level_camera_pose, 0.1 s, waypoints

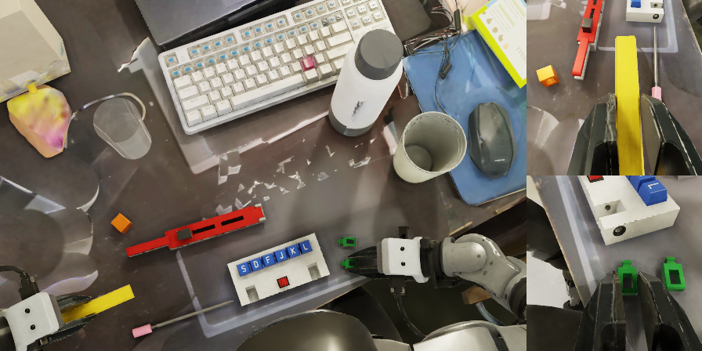R 136 974 69, -86 50 -1, -1 1 100, 13. L -233 879 2, 74 60 30, 39 -2 -92, 18. Camera 984, 0 98 20, 100 0 0
R534744267414550499499501600013 L442720250574560530539498408018

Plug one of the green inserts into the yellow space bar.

R531733267413550500501501600000 L449717253581549532538498408003
